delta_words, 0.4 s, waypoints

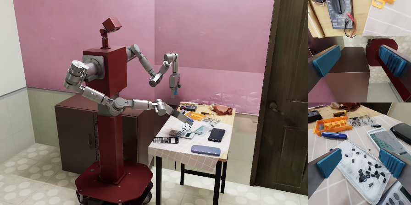R 223 794 1796, 66 61 43, 54 0 -84, 74. L 156 715 2130, -1 100 -2, -35 -2 -94, 74. Camera 842, 0 34 94, 100 0 0

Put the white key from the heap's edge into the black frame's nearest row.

R right 1 down 2 near 1 close 40 L left 2 down 1 away 1
